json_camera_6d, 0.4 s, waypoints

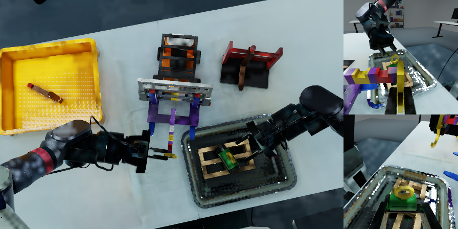R 221 106 871, -77 55 32, -52 -83 17, 47. L -23 115 824, 98 16 14, -13 97 -21, 8. Camera 992, 0 -21 -98
{"right": {"position": [0.221, 0.106, 0.871], "rotation": [-0.362, 0.032, -0.932, -0.522, -0.835, 0.174], "gripper": 0.047}, "left": {"position": [-0.023, 0.115, 0.824], "rotation": [0.172, -0.186, -0.967, -0.128, 0.969, -0.210], "gripper": 0.008}}

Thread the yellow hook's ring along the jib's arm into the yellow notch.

{"right": {"position": [0.221, 0.106, 0.871], "rotation": [-0.362, 0.032, -0.932, -0.522, -0.835, 0.175], "gripper": 0.048}, "left": {"position": [-0.025, 0.111, 0.824], "rotation": [0.178, -0.181, -0.967, -0.117, 0.972, -0.204], "gripper": 0.000}}
